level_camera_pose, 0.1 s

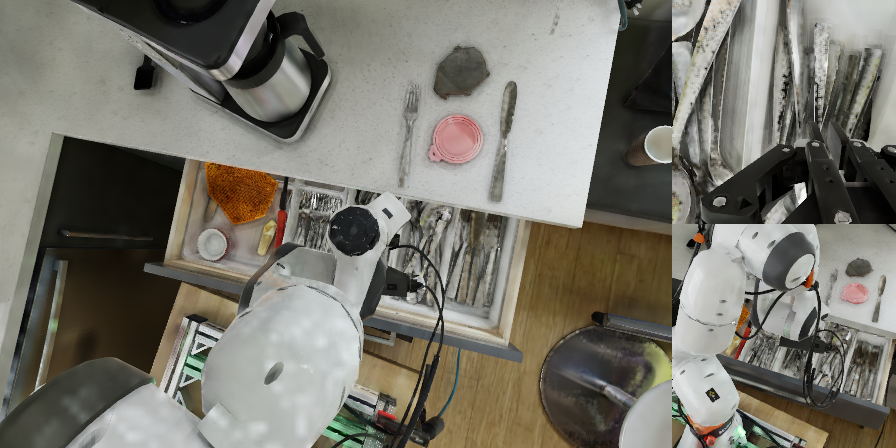R -66 869 26, 0 100 -1, -100 0 7, 12. Camera 753, -16 98 7, 99 16 0
R483717256500600499400500507012

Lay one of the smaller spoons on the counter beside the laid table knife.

R484719257499600500400499507013
